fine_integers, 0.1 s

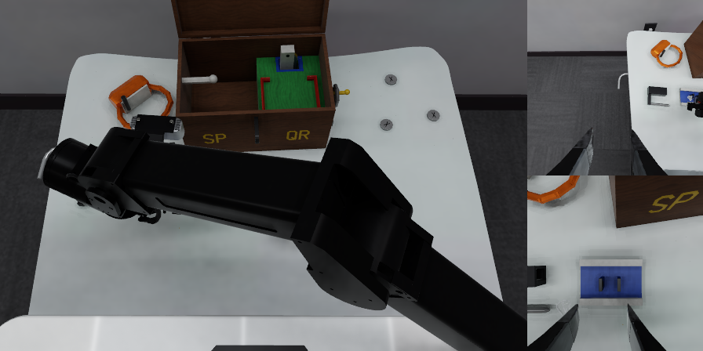R 285 140 60, 42 -4 -91, -13 -99 -2, 42. L 213 390 281, 67 0 -74, -2 -100 -2, 33. Camera 5 2 691, 43 -2 -90, -5 -100 0
28456,13977,5986,30478,-2103,6770,4221,21304,38999,28147,-29246,371,-11229,3321

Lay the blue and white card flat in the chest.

28492,13658,6289,30275,-2073,6944,4324,21850,37864,26595,-29412,794,-11751,3402
